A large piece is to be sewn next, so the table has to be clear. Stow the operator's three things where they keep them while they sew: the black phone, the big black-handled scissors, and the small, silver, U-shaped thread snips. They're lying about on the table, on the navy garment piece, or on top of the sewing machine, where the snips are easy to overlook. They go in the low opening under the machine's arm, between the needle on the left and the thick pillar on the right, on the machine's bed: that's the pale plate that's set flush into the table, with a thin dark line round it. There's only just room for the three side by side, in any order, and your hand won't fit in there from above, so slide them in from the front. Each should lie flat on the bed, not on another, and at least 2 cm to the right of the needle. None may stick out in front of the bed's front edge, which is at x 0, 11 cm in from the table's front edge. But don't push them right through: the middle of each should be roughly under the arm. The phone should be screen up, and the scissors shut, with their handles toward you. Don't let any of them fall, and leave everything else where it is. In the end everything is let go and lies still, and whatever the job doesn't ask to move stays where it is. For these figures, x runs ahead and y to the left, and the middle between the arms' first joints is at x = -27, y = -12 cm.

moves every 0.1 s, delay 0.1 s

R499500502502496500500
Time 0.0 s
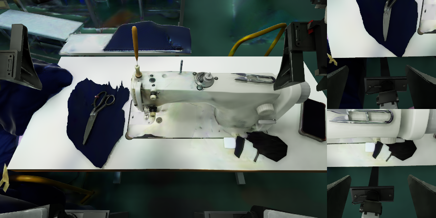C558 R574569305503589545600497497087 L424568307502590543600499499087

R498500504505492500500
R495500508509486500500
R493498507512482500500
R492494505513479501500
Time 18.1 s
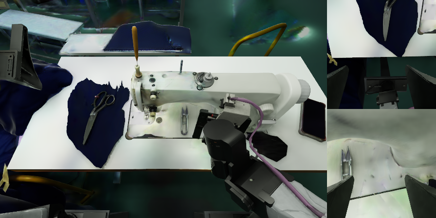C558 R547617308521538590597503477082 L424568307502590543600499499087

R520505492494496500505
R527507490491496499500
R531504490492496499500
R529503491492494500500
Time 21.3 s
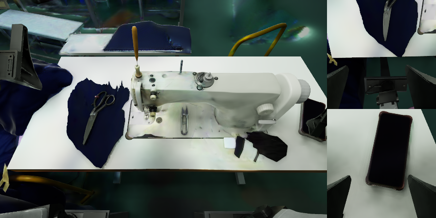C558 R636622310530548583595495469087 L424568307502590543600499499087

R521510524501507503500
R517512522501508503500
R516512522501509502500
R516513523501509502500
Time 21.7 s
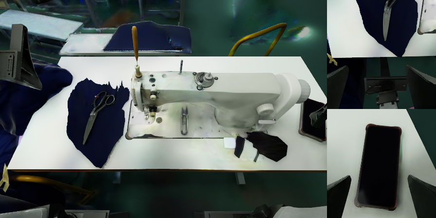C558 R644624318536546581592495462087 L424568307502590543600499499087

R513514520501509502500
R512512517501508502500
R510511515501507502500
R507509512501505502500
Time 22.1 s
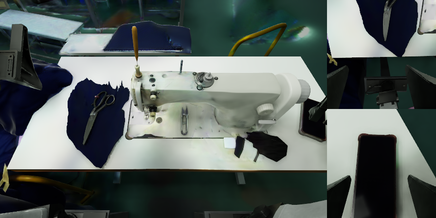C558 R648626321542545579589495455087 L424568307502590543600499499087

R504510509501503502500
R502512508
R501514508
R500517507500501502500
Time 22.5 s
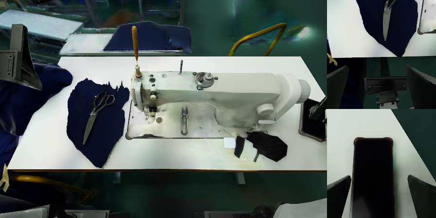C558 R649627322544544578588495453087 L424568307502590543600499499087

R499517507
R497516506499501503500
R496515505499501503500
R496513505499501503500
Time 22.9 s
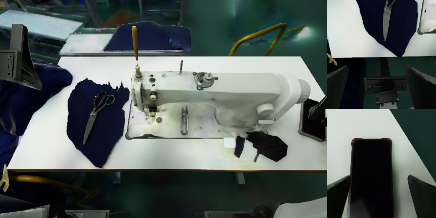C558 R650628323545543578588495453087 L424568307502590543600499499087

R496513504499501503500
R495514504499500504500
R495514505499500504500
R496511504
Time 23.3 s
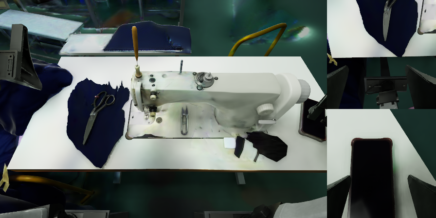C558 R649630323544545578588496452087 L424568307502590543600499499087

R498505503
hold
hold
hold
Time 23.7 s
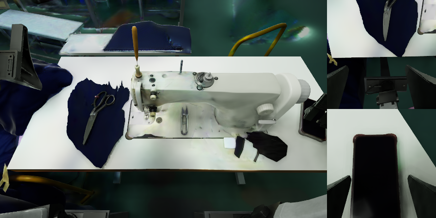C558 R648632324544546577588497452087 L424568307502590543600499499087

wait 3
R501498501
R501498501
R501499500
R501499500
hold
hold
R498501501
R496502503
R494503503
R495505501
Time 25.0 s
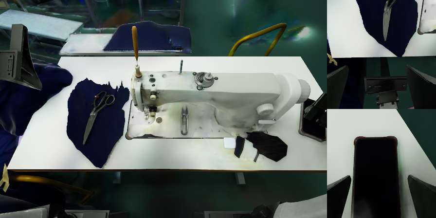C558 R648631325544545578588496453087 L424568307502591543600499499087

R496505498
R497506497
R497505497
R497506497
R497505497
R497505497
R496505497
R497505497
R496505498
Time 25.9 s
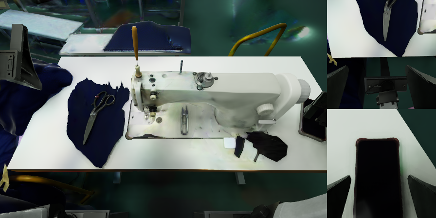C558 R648631325544545578588497452087 L424568307502591542600499499087

R497504498
R497503498
R499502499
hold
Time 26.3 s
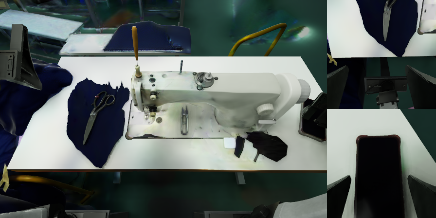C558 R647633325544546577588497452087 L424568307502591542600499499087

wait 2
R499504500499499501500
R499507499498499502500
R499508499
R499508500
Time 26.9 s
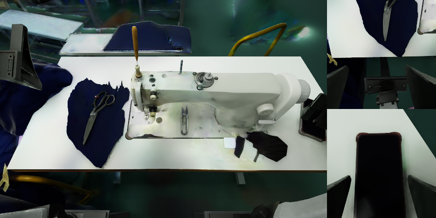C558 R647634324543547577588498452087 L424568307502591542600499499087

R500507500499499501500
R500505500
R501504501
R501505501501500499500
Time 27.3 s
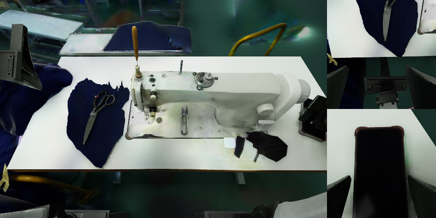C558 R646637324542549576588498452087 L424568307502591542600499499087

R502504501
R500504499
R499502499
hold
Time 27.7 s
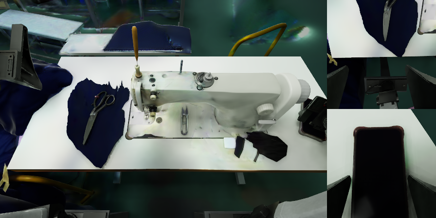C558 R647638324543548577588498452087 L424568307502591542600499499087

hold
R500500500500499500460
R500500500500499500460
R500500500500499500460
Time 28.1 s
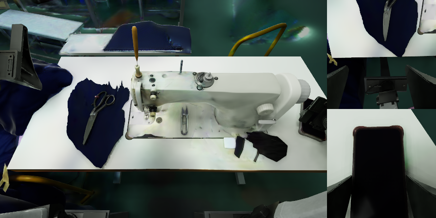C558 R647638324543548577588498452078 L424568307502591542600499499087

R500500500500500500460
R500500500500500500460
R498492498499498499490
R496483495499496499490
R488475485498494499490
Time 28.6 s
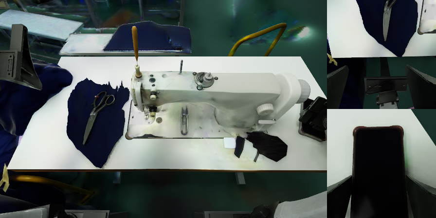C558 R646638324542549576588498453079 L424568307502591542600499499087

R482468479498492498490
R480462474499491497490
R490463484502493495490
R492461484502493494490
